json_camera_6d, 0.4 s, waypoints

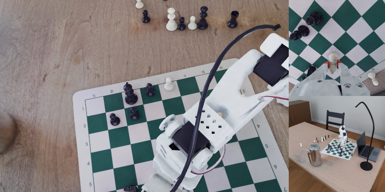R 54 140 447, 1 55 84, 81 49 -32, 13. Camera 511, -11 -45 -88
{"arm": {"position": [0.054, 0.140, 0.447], "rotation": [0.583, -0.683, 0.439, 0.812, 0.485, -0.323], "gripper": 0.013}}

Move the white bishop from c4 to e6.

{"arm": {"position": [0.051, 0.143, 0.445], "rotation": [0.579, -0.686, 0.442, 0.816, 0.481, -0.321], "gripper": 0.000}}
